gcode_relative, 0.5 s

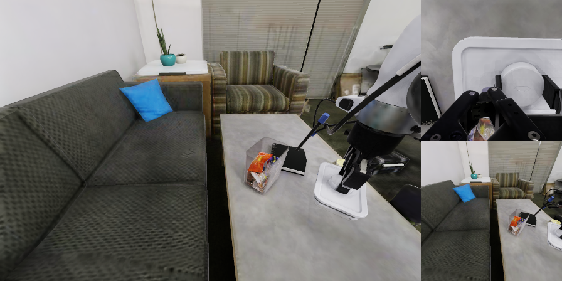R 505 99 188, 4 0 -100, -70 71 -2, 50. Camera 275 474 506, 83 -15 -54, -19 -98 -1

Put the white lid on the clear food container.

G91 G1 X67.4 Y27.2 Z9.8 A-0.1 B0.2 C-2.6 S10.1
